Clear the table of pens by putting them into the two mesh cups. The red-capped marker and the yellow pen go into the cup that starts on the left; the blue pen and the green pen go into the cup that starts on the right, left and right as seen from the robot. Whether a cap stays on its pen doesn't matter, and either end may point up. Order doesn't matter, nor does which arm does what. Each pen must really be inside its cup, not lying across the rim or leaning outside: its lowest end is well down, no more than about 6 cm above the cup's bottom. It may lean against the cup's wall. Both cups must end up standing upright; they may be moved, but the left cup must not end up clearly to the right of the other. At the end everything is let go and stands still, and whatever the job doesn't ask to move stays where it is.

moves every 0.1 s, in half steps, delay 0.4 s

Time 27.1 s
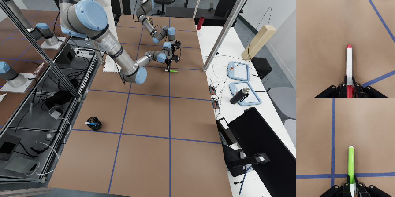C557 R561753506521598497488500401014 L576754561518598491452501412015

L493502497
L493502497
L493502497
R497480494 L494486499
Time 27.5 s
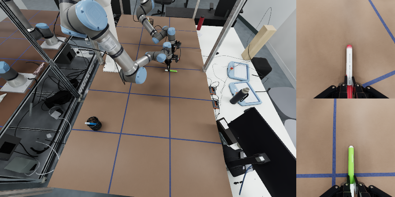C557 R561753506521598498488501401014 L576754561519598491452501412015

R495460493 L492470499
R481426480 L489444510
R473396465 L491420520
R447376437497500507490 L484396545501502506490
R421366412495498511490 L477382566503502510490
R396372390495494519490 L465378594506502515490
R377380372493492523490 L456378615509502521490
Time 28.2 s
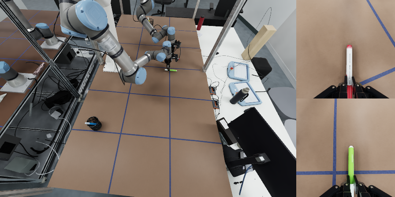C557 R559748506520598498488501401014 L575750561518598491452500412015

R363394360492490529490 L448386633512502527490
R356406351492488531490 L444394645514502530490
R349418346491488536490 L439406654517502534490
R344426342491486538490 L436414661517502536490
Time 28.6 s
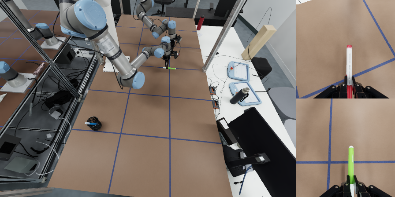C557 R549733495515599497490498401014 L572737570514599492452500413015

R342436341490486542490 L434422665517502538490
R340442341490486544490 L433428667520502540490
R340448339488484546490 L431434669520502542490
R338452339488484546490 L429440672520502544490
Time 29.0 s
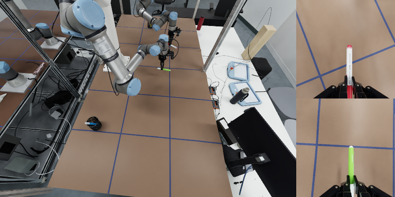C557 R531723478502600494496494400014 L565725587501600499451499413015

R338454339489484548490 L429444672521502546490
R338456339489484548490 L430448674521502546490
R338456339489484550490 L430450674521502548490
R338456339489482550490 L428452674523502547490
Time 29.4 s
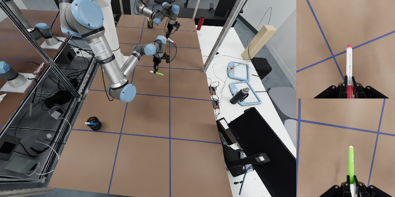C557 R512716459484598488504489401014 L557717608484598508450498413015

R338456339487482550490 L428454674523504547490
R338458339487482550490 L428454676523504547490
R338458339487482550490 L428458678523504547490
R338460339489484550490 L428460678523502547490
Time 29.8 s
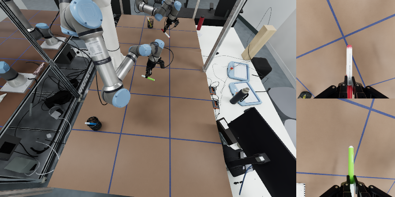C557 R493711439465592482514486402014 L549711629465592517450497414015

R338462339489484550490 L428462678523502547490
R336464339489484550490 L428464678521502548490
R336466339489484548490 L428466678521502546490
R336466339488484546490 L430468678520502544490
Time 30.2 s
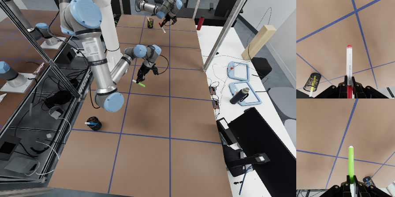C557 R471706418447580472526484405014 L540705653447580527449495414015

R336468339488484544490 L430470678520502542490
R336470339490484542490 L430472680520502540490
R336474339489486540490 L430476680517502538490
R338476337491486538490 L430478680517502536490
